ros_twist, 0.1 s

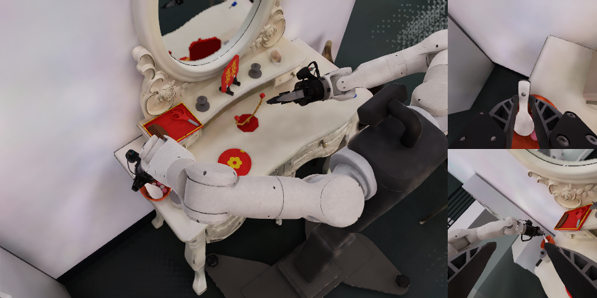R 358 6 410, 32 94 9, 59 -12 -80, 74. L 501 463 226, 40 19 -90, 41 -91 -1, 15. Camera -124 614 1357, 41 -33 -85, -63 -77 0

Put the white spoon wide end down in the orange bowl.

right_twist: {linear: {x: 0.000, y: 0.000, z: 0.000}, angular: {x: 0.00, y: 0.00, z: 0.00}}
right_gripper: {position: 0.075}
left_twist: {linear: {x: 0.005, y: 0.000, z: -0.022}, angular: {x: -0.14, y: 0.23, z: -0.04}}
left_gripper: {position: 0.000}
